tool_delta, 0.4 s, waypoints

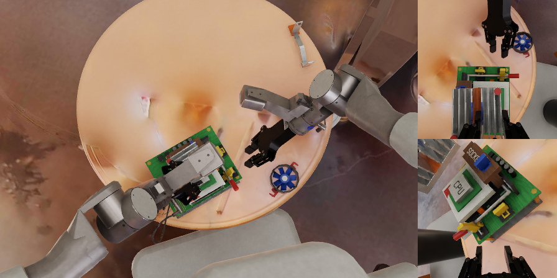R 94 1207 244, -60 71 -36, 6 50 87, 34. L -35 1099 179, 40 85 35, 55 8 -83, 30. Camera 1304, 0 97 23, 100 0 0

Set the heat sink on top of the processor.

R499500500500500500499 L486516532489495500486
